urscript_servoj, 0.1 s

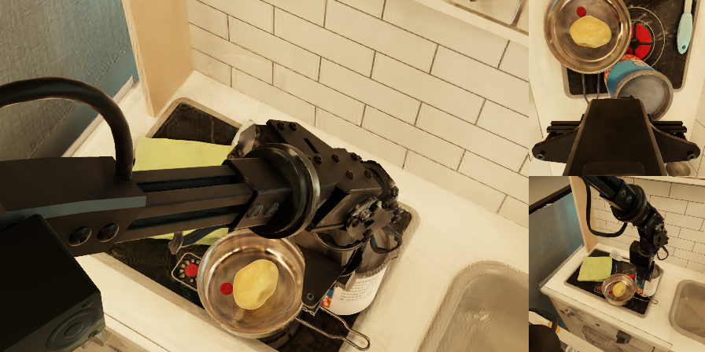R joints -18 6 37 7 38 -116, 270 -80 97, 15 2 -99, 99 4 16, 7. Camera 21 -169 651, 44 28 -85, 54 -84 0
servoj([-0.3100, 0.1088, 0.6372, 0.1222, 0.6549, -2.0182])
rq_move(218)

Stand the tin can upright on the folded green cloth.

servoj([-0.3033, 0.0287, 0.6168, 0.0981, 0.7245, -1.9862])
rq_move(255)
